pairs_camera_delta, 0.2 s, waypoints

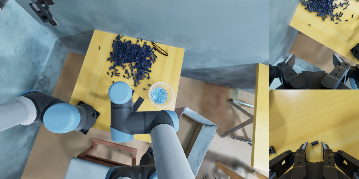R -46 68 685, 0 21 98, -57 80 -17, 30. L -293 -274 446, -1 19 98, 28 94 -18, 85. Camera 719, -1 -20 -98

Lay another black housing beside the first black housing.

R: position x=-11 y=-26 z=-12 rotation rx=+0.7 ry=+5.6 rz=+26.7 grip=-1 | L: position x=+0 y=+0 z=+0 rotation rx=+0.1 ry=+0.0 rz=+0.0
